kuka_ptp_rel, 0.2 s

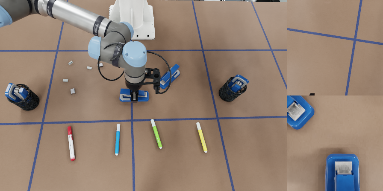R joints 31 -35 68 -83 110 -22, 490 2 39, 0 -1 -100, 100 -3 0, 54. L joints -91 -88 -97 -86 -133 -9, 480 834 251, 2 5 -100, 11 -99 -5, 88. Camera 852 -10 807, -42 6 -91, 5 100 5

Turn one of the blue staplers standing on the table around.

R: PTP_REL {A1 -0.07, A2 0.21, A3 -0.15, A4 -0.16, A5 0.12, A6 15.64}
R: GRIP(14.0)
